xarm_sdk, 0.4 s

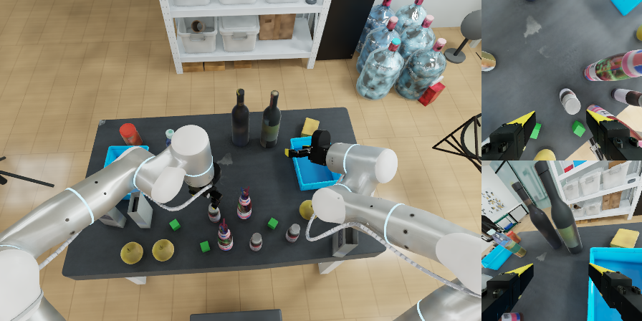R 704 -252 204, 59 55 -59, 38 -83 -40, 85. L 537 90 156, 0 -5 -100, -59 -80 4, 73. Camera 95 -17 1204, 50 -2 -87, -4 -100 0
right.set_servo_cartesian([703.6, -251.6, 203.9, -145.4, -44.6, -1.3])
right.set_gripper_position(850)
left.set_servo_cartesian([537.0, 90.0, 156.1, 177.6, -1.9, -36.4])
left.set_gripper_position(734)

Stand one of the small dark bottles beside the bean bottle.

left.set_servo_cartesian([526.2, 68.1, 155.6, 179.9, 0.3, -39.7])
left.set_gripper_position(727)
